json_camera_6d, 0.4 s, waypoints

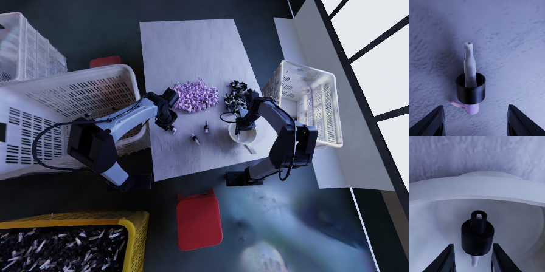R 210 -39 761, -19 41 89, 97 -8 24, 31. L -195 -66 715, -4 26 97, 53 -81 24, 50. Camera 745, 9 -29 -95
{"right": {"position": [0.210, -0.039, 0.761], "rotation": [-0.170, -0.910, 0.379, 0.967, -0.081, 0.241], "gripper": 0.031}, "left": {"position": [-0.195, -0.066, 0.715], "rotation": [-0.846, -0.522, 0.106, 0.532, -0.813, 0.237], "gripper": 0.050}}

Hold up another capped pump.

{"right": {"position": [0.210, -0.039, 0.760], "rotation": [-0.169, -0.910, 0.378, 0.967, -0.080, 0.240], "gripper": 0.032}, "left": {"position": [-0.198, -0.063, 0.717], "rotation": [-0.846, -0.522, 0.106, 0.531, -0.810, 0.247], "gripper": 0.051}}
